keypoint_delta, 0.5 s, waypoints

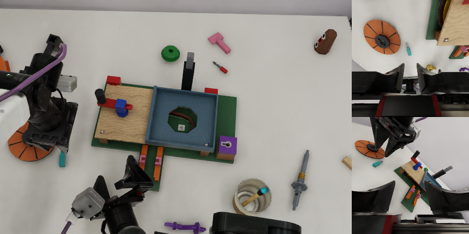R -101 759 243, -39 -1 92, 75 -58 32, 90. L -236 774 305, 1 99 15, 99 0 -12, 38. Camera 863, 4 90 44, 100 -4 0

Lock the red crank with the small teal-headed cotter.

R500500500497503499503498501 L501527490487495537495495513
